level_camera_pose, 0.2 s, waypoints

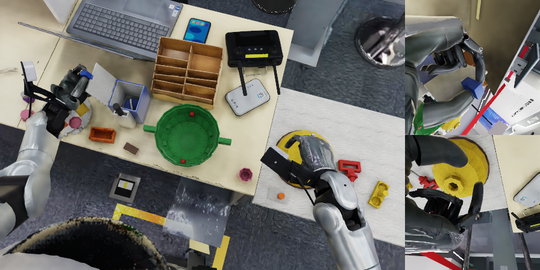R 222 823 194, -33 94 11, 8 -9 99, 29, tips 66 128 79, 21 157 113, 8 114 53, -11 115 52, -33 111 53. L -322 802 414, 83 -55 7, 0 -12 -99, 14, tips 43 -116 87, 16 -134 112, -6 -101 57, -21 -103 55, -45 -99 55. Camera 1002, 0 96 29, 100 0 0
R556706298467594511508491599029t500500500i500500500m500500500r500500500l500500500 L419700353583445507500488401014t500500500i500500500m500500500r500500500l500500500

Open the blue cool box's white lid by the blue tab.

R556706299467594511508491599033t499501499i500499500 L419700354583445506500488401034i500501500
